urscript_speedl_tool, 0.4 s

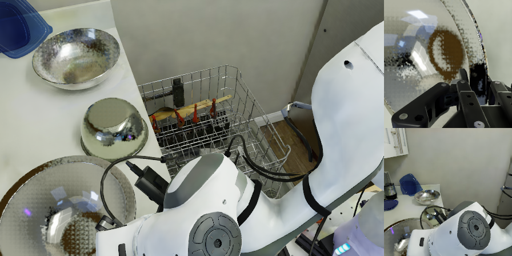R -151 658 230, -53 80 28, 71 60 -37, 21. Camera 759, 0 79 62, 100 0 0

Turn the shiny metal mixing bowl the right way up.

speedl(in_tool([0.001, -0.001, 0.002, -0.01, 0.00, 0.00]), a=5)
rq_move(255)
